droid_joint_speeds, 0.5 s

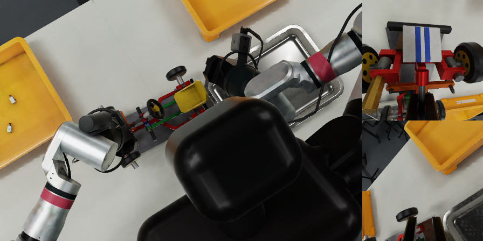R joints -59 -72 83 -133 6 70 60, 345 -198 165, 71 6 -70, -45 -72 -52, 20. L joints -46 47 -40 -111 53 74 -56, 325 87 129, 12 -35 -93, 99 1 12, 8. Camera 89 63 1285, 15 -9 -98, -53 -85 0

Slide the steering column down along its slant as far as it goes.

[0.00, 0.00, 0.00, 0.00, 0.00, 0.00, 0.00, 0.61, 0.01, 0.00, 0.00, 0.02, 0.00, -0.01, 0.02, 1.00]
